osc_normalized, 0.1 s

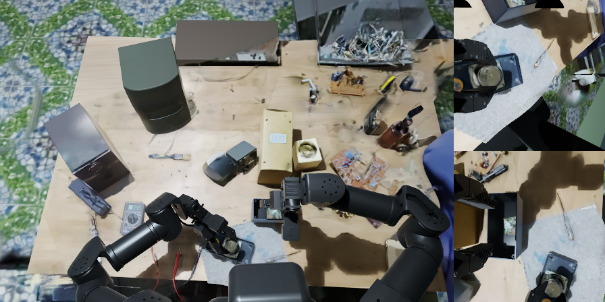R 359 -110 127, 14 -1 -99, 4 100 -1, 68. L 242 64 37, -37 -51 -77, -81 59 0, 41. Camera 78 57 1282, 40 0 -92, -4 -100 -2

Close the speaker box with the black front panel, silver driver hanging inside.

[0.000, 0.000, 0.000, 0.000, 0.000, 0.000, -0.26, 0.003, 0.005, 0.040, 0.000, 0.000, 0.000, 1.00]
